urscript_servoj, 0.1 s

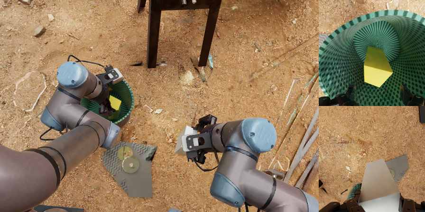R joints 70 -119 136 -105 -70 -96, 319 -136 406, 9 33 -94, -97 24 -1, 60. L joints 67 -71 132 -162 -103 54, 470 140 229, 9 -29 -95, 97 23 2, 79. Camera 152 16 1307, 28 -5 -96, 9 -99 8
servoj([1.2210, -2.0784, 2.3810, -1.8386, -1.2296, -1.6723]) # right
rq_move(82) # right
servoj([1.1720, -1.2403, 2.2966, -2.8258, -1.8008, 0.9342]) # left
rq_move(26) # left

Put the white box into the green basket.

servoj([1.2220, -2.0868, 2.3641, -1.8176, -1.2294, -1.6633]) # right
rq_move(196) # right
servoj([1.1683, -1.2803, 2.2886, -2.7808, -1.7997, 0.9306]) # left
rq_move(27) # left
